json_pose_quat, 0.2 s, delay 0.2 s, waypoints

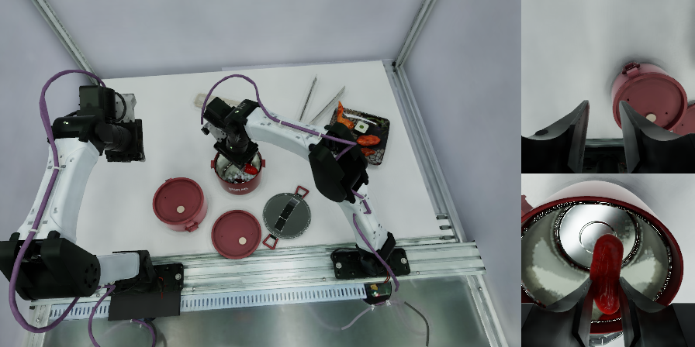R 302 28 83, 17 17 -97, 74 -67 1, 27. L 284 301 200, 48 -1 -88, -2 -100 0, 34. Camera -151 -8 888, 46 -2 -89, -7 -100 -2
{"right": {"position": [0.302, 0.028, 0.083], "rotation": [0.043, -0.907, -0.404, -0.111], "gripper": 0.027}, "left": {"position": [0.284, 0.301, 0.200], "rotation": [0.004, 0.969, -0.011, 0.246], "gripper": 0.034}}

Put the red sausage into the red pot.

{"right": {"position": [0.309, 0.041, 0.041], "rotation": [0.060, -0.902, -0.405, -0.135], "gripper": 0.012}, "left": {"position": [0.284, 0.300, 0.199], "rotation": [0.006, 0.969, -0.017, 0.245]}}
